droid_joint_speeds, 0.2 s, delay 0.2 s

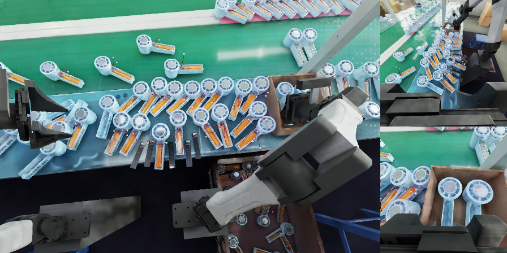R joints -57 121 87 -39 -36 -55, 295 -564 28, 62 11 -78, 9 -99 -7, 41. L joints 0 79 71 -64 53 66, 270 120 198, 19 -79 -58, -97 -25 2, 74. Camera 71 -192 671, 32 -3 -95, -10 -100 0

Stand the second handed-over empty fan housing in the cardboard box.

[0.00, -0.08, 0.36, -0.39, -0.01, 0.00, 0.44, 0.00, 0.00, 0.00, 0.00, 0.00, 0.00, 0.01]
